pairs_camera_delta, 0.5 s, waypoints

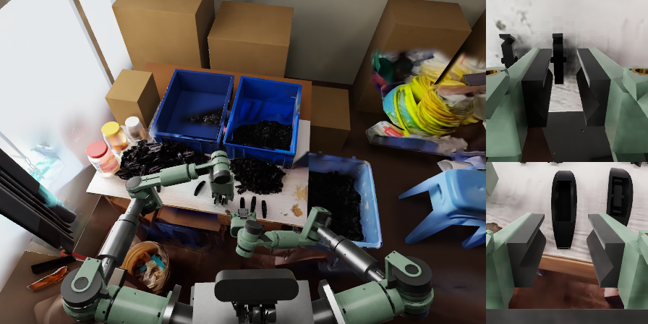R 1 216 1245, -2 -20 98, 100 -1 1, 30. L -87 169 1286, -1 56 83, 99 15 -8, 16. Camera 1188, 1 -56 -83

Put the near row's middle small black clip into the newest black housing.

R: position x=-1 y=+0 z=+7 rotation rx=-0.3 ry=+0.0 rz=-0.1 grip=+2 | L: position x=+0 y=+5 z=+6 rotation rx=+0.1 ry=-0.1 rz=-0.1 grip=-5
